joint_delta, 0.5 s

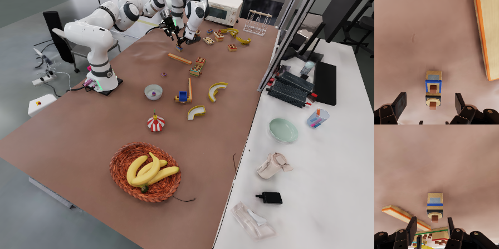R joints 102 82 -40 -28 -1 84 -65, 160 176 79, 63 -33 -70, 46 89 -1, 50. L joints -46 25 -7 -117 -10 113 -20, 253 133 76, -44 22 -87, -44 -90 -1, 75. Camera 851 -1151 851, -20 55 -81, 90 43 7

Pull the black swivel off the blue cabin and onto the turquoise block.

R500500500500500500500499 L502503497504504495512499
